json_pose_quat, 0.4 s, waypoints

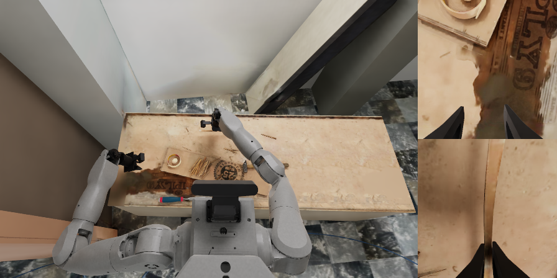R 695 19 73, 2 11 -99, 100 8 3, 8. L 417 458 145, 7 -42 -91, -98 -17 1, 39. Camera 9 31 1378, 43 2 -90, 2 -100 -1
{"right": {"position": [0.695, 0.019, 0.073], "rotation": [0.028, -0.675, -0.736, -0.049], "gripper": 0.008}, "left": {"position": [0.417, 0.458, 0.145], "rotation": [0.141, 0.749, -0.627, 0.163], "gripper": 0.039}}

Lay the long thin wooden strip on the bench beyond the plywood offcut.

{"right": {"position": [0.713, 0.047, 0.023], "rotation": [0.032, -0.671, -0.739, -0.049], "gripper": 0.000}, "left": {"rotation": [0.141, 0.746, -0.631, 0.161], "gripper": 0.041}}
